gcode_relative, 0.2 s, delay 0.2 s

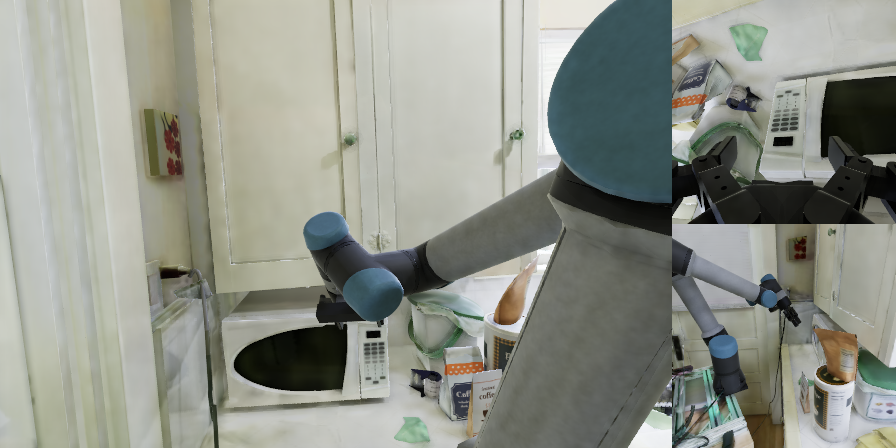R 398 17 293, 38 -48 -79, 69 72 -10, 80. Camera -184 412 575, 86 -51 -8, -51 -86 -4

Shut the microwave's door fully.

G91 G1 X0.0 Y0.0 Z0.0 A0.0 B0.0 C0.0 S85.0
